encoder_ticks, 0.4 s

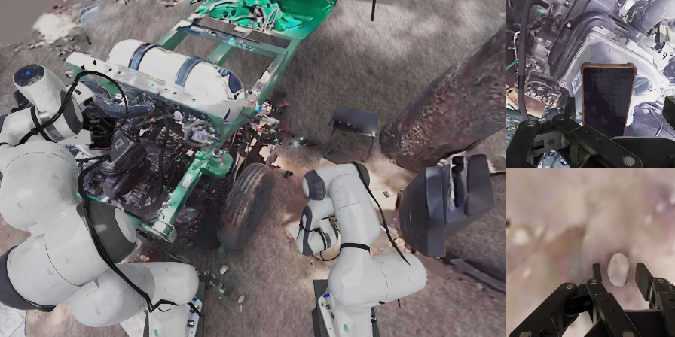R joints 9 82 -4 -118 -11 201 77, 357 -265 12, 0 0 -100, 86 50 0, 40. L joints 0 -17 27 -125 5 126 21, 479 560 740, 27 7 -96, -6 100 6, 88. Camera -187 36 1528, 55 -2 -84, -3 -100 1
2145,2978,2001,701,1922,4334,2926,40,2043,1856,2360,623,2111,3483,2283,88

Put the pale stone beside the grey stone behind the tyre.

2144,2975,2004,696,1927,4338,2928,1,2043,1856,2360,623,2111,3483,2283,88
